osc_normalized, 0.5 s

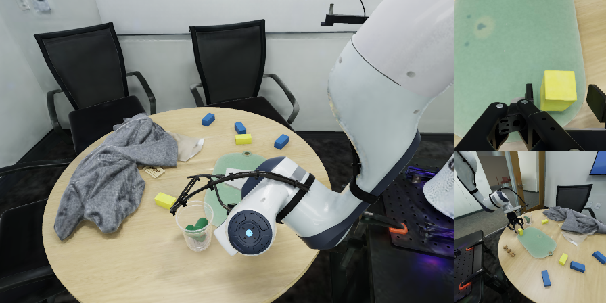R 476 100 47, 8 -70 -71, -100 -9 -2, 60. Camera 405 574 651, 23 -73 -64, -96 -27 -3

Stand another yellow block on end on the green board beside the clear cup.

[-0.004, 0.031, 0.129, 0.000, 0.000, 0.000, -0.36]
